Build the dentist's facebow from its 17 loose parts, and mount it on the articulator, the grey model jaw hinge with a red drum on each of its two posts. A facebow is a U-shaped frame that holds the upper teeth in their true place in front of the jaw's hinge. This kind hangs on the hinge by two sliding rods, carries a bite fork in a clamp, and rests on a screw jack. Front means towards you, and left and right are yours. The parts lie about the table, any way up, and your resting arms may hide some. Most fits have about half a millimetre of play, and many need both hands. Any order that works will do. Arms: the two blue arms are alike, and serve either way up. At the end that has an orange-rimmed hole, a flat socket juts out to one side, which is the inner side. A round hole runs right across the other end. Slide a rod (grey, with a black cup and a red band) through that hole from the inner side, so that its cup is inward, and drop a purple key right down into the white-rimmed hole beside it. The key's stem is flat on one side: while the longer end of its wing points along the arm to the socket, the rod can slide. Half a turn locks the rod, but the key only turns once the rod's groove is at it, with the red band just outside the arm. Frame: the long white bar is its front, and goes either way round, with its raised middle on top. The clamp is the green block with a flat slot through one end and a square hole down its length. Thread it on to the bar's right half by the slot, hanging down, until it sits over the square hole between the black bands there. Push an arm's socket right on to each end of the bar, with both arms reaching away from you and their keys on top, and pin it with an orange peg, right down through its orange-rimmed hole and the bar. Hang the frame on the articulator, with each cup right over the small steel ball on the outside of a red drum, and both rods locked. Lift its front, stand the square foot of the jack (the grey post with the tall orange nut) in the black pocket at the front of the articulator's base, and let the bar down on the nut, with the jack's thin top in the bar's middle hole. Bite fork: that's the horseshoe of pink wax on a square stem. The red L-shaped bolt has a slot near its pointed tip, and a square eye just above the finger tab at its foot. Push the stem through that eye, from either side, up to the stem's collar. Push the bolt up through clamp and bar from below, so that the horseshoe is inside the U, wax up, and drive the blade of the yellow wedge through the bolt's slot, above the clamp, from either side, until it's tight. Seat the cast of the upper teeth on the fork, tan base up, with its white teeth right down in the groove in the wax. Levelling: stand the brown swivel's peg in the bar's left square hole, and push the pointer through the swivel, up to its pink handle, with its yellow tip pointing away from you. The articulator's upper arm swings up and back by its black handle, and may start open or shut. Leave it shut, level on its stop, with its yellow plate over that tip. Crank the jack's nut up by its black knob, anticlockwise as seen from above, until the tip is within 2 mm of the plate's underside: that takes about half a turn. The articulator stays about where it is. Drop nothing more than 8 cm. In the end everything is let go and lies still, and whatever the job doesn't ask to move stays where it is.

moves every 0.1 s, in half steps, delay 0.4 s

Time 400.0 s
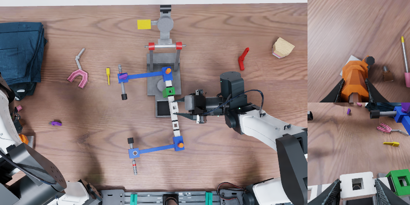C571 R517699312404526507499473596035 L390682289458587475443496582020

L582478541502576500490
L582478541502576502490
L582480541504576503490
L582482541504576503490
